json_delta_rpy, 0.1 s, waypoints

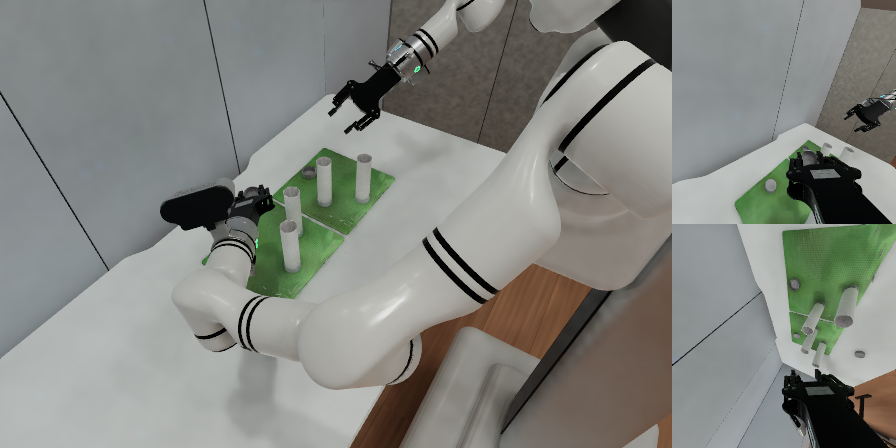R 419 -66 244, 41 75 -52, -86 12 -50, 42. L 465 162 200, 54 -77 -33, -74 -62 26, 34. Camera 22 571 747, 37 -57 -73, -84 -54 0

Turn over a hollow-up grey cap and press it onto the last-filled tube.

{"right": {"position": {"x": -10.6, "y": -4.5, "z": 4.5}, "rotation": {"roll": 2.4, "pitch": -3.8, "yaw": 2.0}, "grip": 0.75}, "left": {"position": {"x": -8.2, "y": -17.1, "z": 27.0}, "rotation": {"roll": -6.6, "pitch": -1.2, "yaw": 0.0}, "grip": 0.37}}
